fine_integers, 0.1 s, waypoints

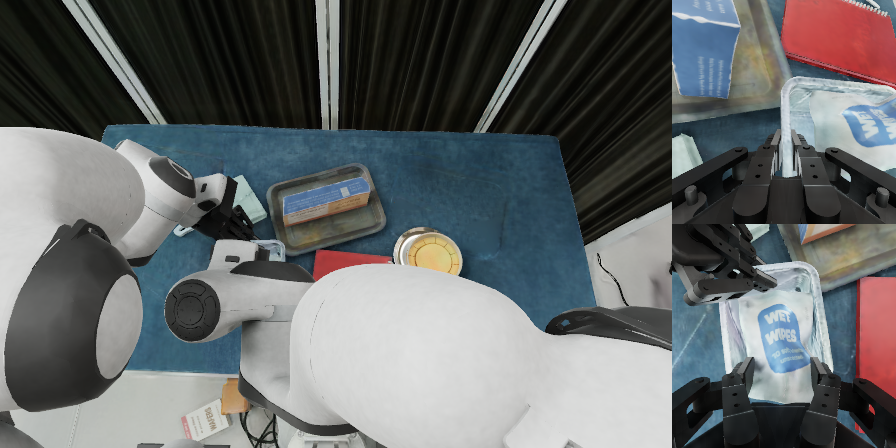R 343 128 91, 29 -2 -96, -7 -100 0, 49. L 452 147 38, -21 -61 -76, -96 -1 27, 7. Camera 178 -24 843, 38 -1 -93, 2 -100 1
34331,12823,9086,30983,-1050,4575,4907,45226,14725,3799,18361,-16509,3604,742

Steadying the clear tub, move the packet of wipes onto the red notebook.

32642,10410,14548,30923,-978,4566,905,45226,14725,3799,18288,-16454,3673,21
